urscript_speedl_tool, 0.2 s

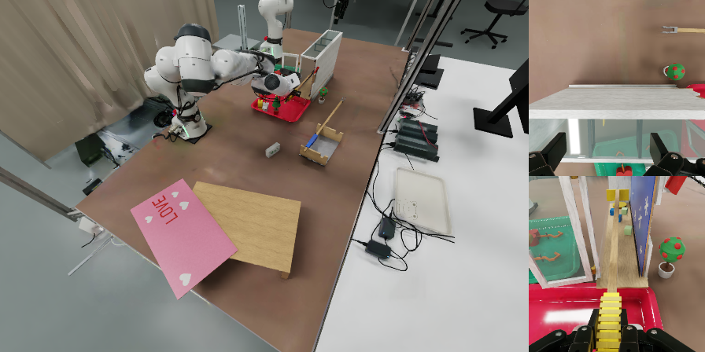R 161 731 1145, 40 61 69, 86 0 -50, 24. L 415 462 1426, 0 100 1, -52 1 -85, 87. Camera 864, -2 81 59, 100 2 0

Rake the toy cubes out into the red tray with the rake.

speedl(in_tool([0.074, 0.006, 0.138, 0.00, 0.00, 0.00]), a=5) # right
rq_move(255) # right
speedl(in_tool([0.000, 0.000, 0.000, 0.00, 0.00, 0.00]), a=5) # left
rq_move(0) # left
